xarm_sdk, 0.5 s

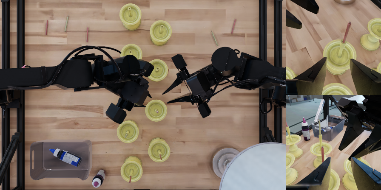R -10 -78 179, -44 85 -27, 88 47 3, 24. L -20 -10 149, -40 -62 -67, -86 50 4, 28. Camera -7 -5 852, 0 0 -100, 0 -100 0
right.set_servo_cartesian([-9.5, -77.6, 178.8, 174.5, -74.2, 123.2])
right.set_gripper_position(260)
left.set_servo_cartesian([-20.4, -9.9, 149.3, 176.5, -47.5, -117.6])
left.set_gripper_position(300)

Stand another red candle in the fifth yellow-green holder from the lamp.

right.set_servo_cartesian([4.0, -76.1, 189.0, 175.0, -70.6, 126.9])
right.set_gripper_position(275)
left.set_servo_cartesian([1.8, 8.6, 165.6, 174.5, -46.4, -113.6])
left.set_gripper_position(301)
